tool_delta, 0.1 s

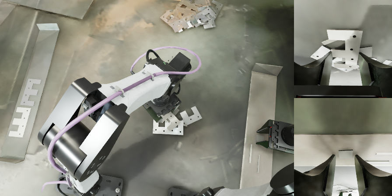R 378 681 104, 0 100 0, -25 0 -97, 35. L 61 678 183, 1 100 0, 79 -1 62, 48. Camera 696, 0 94 34, 100 0 0

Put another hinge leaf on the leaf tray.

R500500500500500500501 L499492503503500500494
